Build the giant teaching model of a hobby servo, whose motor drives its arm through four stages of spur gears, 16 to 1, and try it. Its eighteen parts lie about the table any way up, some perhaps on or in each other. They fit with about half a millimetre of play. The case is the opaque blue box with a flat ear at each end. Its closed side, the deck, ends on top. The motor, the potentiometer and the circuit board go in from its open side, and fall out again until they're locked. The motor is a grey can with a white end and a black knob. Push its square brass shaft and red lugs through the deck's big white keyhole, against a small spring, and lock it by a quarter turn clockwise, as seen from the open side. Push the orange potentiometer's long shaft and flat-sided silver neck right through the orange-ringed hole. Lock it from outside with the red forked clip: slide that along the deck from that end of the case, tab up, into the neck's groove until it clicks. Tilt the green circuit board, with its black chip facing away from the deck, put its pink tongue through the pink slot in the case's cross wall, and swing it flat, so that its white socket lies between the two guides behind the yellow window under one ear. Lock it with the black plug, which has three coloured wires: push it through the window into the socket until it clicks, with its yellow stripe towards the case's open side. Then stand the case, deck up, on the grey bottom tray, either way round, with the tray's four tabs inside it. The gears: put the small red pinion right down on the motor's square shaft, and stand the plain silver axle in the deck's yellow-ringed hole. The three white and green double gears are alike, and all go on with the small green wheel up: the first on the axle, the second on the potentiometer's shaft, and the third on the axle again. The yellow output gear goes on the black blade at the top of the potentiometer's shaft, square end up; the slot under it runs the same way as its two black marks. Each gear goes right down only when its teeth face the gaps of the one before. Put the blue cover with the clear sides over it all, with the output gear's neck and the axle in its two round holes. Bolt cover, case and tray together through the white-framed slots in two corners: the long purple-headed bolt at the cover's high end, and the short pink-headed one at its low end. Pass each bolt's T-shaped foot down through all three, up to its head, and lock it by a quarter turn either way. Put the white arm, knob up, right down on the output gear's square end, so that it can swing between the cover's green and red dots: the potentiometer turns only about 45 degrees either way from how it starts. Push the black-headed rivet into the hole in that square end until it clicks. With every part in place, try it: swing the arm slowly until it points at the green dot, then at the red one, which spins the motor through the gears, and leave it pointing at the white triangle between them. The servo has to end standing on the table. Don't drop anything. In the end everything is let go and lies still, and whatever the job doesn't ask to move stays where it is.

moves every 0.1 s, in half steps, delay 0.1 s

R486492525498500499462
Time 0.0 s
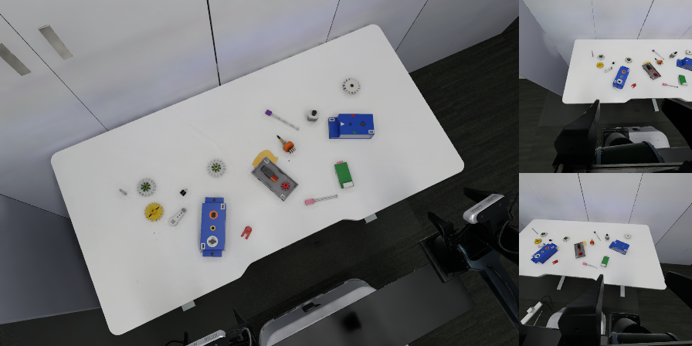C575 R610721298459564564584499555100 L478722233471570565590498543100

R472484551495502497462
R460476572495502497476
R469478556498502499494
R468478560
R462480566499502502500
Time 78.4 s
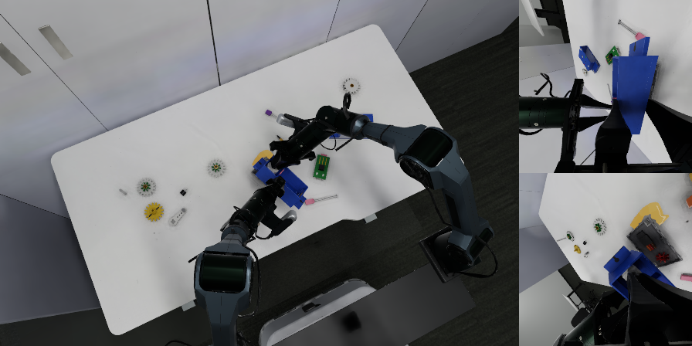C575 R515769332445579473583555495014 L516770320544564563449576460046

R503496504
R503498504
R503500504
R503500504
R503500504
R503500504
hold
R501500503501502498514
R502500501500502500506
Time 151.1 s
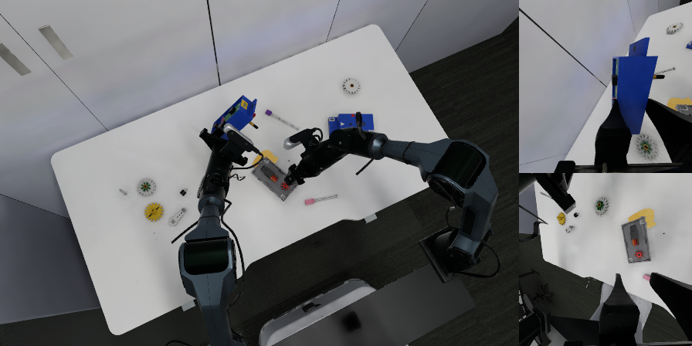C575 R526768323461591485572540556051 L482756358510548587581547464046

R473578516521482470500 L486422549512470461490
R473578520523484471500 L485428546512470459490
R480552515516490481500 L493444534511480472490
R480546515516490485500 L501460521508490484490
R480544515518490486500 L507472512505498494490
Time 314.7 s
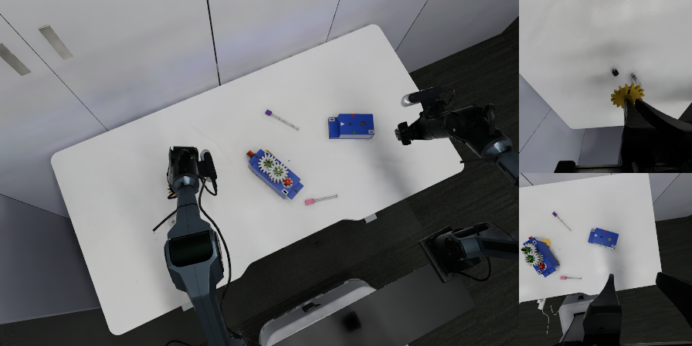C575 R601739349491595531595498532070 L448774318477597495527501404009

L562476509494532499492
L567476512496534500492
L573474514496538500492
L560478513496532498492
L567478514496534500492
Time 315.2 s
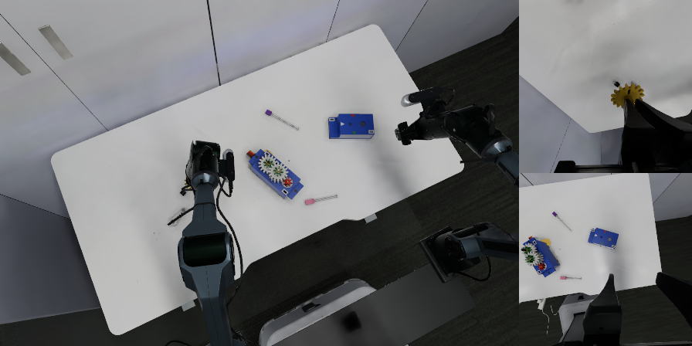C575 R601739349491595531595498532070 L461770323477597499503500400009

L571478518497536501492
L565478517498530499492
L570480520498534499492
L574482521497536501492
L569486517497532501492
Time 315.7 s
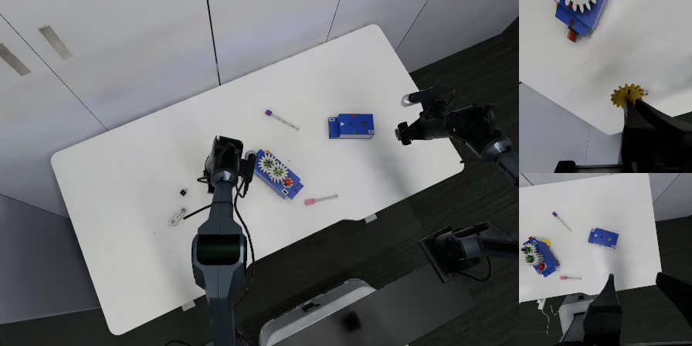C575 R601739349491595531595498532070 L474767328477597505481501402009

L576492516497534501492
L578500517496534500492
L571502513496532500492
L575504515495532502492
L581504516496534503492
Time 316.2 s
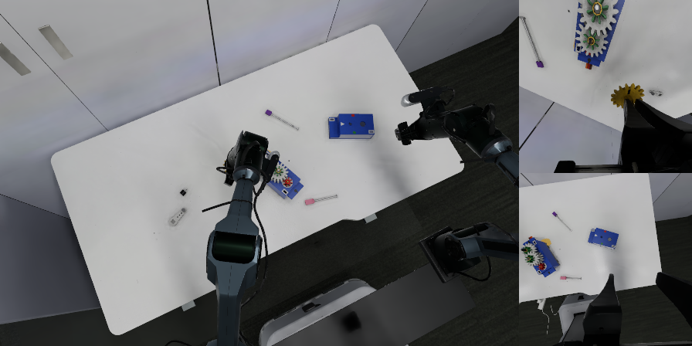C575 R601739349491595531595498532070 L487766332478597510462501408010

L577504514497532501492
L578506512497532501492
L569508513497530501492
L561508511497526501492
L555508506496522503492
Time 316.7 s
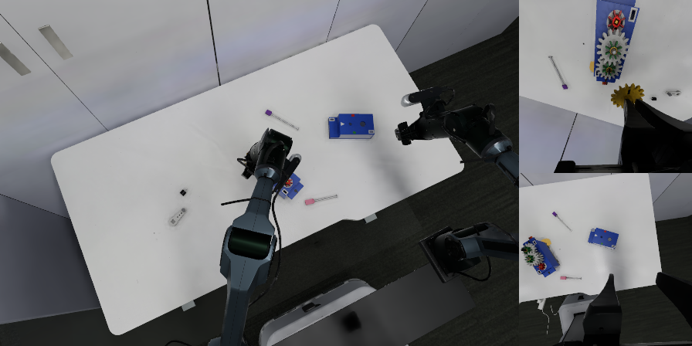C575 R601739349491595531595498532070 L502768338481597516442502419010

L541506502496516503492
L531510499497512501492
L523514498497510501492
L519514498497508501492
L520514500497508501492
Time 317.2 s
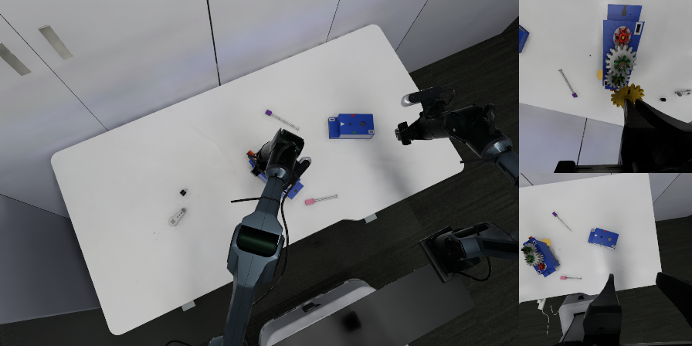C575 R601739349491595531595498532070 L508770338481597517436501423010

L519512502497508501492
L519512502500508500492
L520512500500508500492
L516508499
L512506497
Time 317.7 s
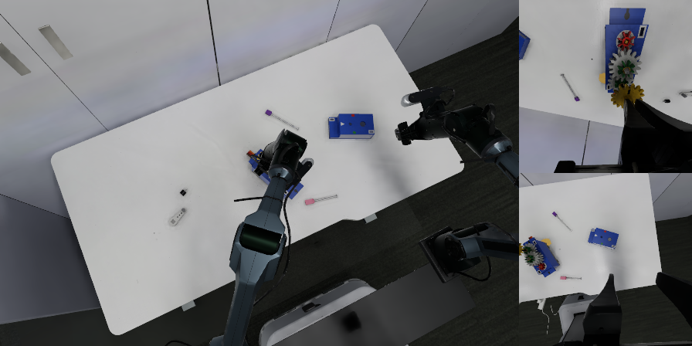C575 R601739349491595531595498532070 L510772339482597517434501425010

L508504497
L507504499
L507504499
L507502499
L505500498
L504498500
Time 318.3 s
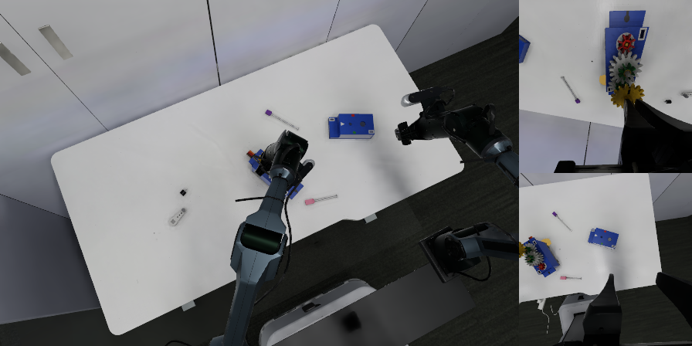C575 R601739349491595531595498532070 L511773339482597517433500426010

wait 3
L500502500499500502492
L500506500
L501510498
L499512497
L498510499
